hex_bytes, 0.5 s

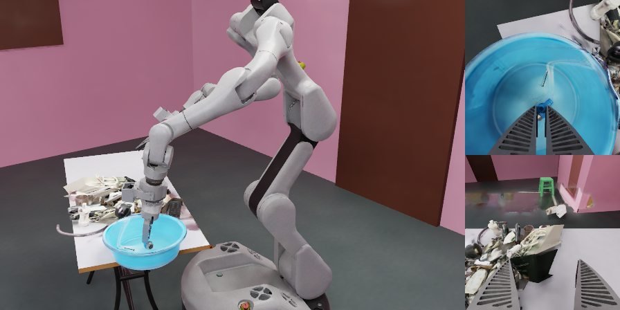R -391 729 2018, -74 61 -27, -34 0 94, 119. L -291 838 1486, -19 96 21, 6 -20 98, 14. Base. Camera 903, 0 34 94, 100 0 0

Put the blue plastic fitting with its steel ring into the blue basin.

8008008008008008000218167F880080780B817FFF800800800
